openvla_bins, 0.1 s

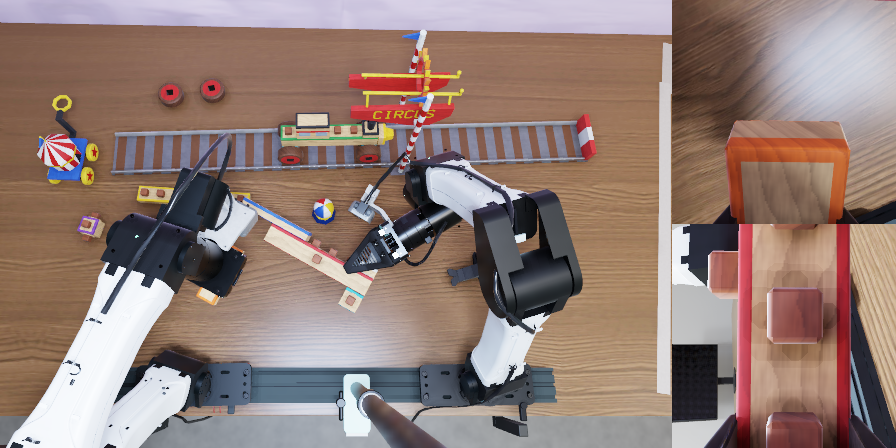R 27 70 781, -85 52 6, 10 7 99, 31. L -177 66 737, 7 18 98, 89 44 -15, 31. Camera 912, 2 -28 -96

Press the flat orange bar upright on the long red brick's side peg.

128 128 128 128 128 128 0 135 127 126 128 129 126 0
